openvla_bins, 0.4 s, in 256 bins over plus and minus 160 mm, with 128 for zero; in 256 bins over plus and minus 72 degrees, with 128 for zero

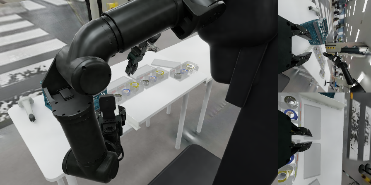R -59 -125 1305, -26 60 75, 70 -42 58, 23. L -118 68 831, -15 -34 93, 99 -10 12, 61. Camera 709, 0 -82 -58

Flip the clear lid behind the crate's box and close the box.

129 149 146 128 128 128 50 128 128 128 128 128 128 156
